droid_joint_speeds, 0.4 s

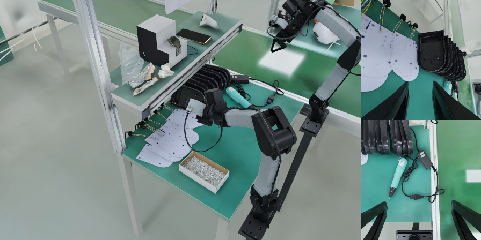R joints -12 78 98 -83 -7 -11, 281 -352 302, 46 3 -89, 1 -100 -2, 98. L joints -26 94 57 2 4 -54, 414 92 149, 71 -42 -56, 12 -72 69, 36. Camera -85 952 1059, 41 -59 -70, -82 -58 0

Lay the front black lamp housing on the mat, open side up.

[0.00, 0.00, 0.00, 0.00, 0.00, 0.00, 0.00, -0.14, 0.44, 0.12, 0.55, -0.11, -0.27, 0.72]
